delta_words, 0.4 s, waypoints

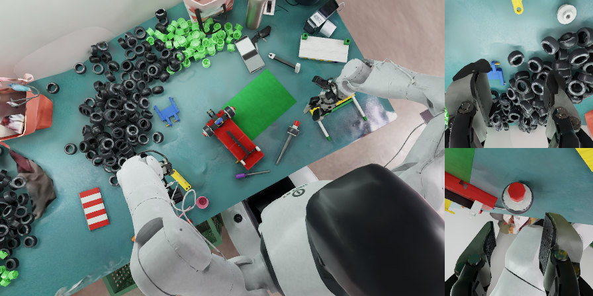R 358 1184 190, -51 74 -45, 85 37 -36, 45. L -218 1006 -38, 0 100 0, -88 0 -48, 49. Camera 1265, 0 100 4, 100 0 0

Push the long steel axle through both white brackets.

R left 12 up 7 away 8 tipnear 4 cw 2 tipright 12 close 1 L right 0 tipaway 0 open 1
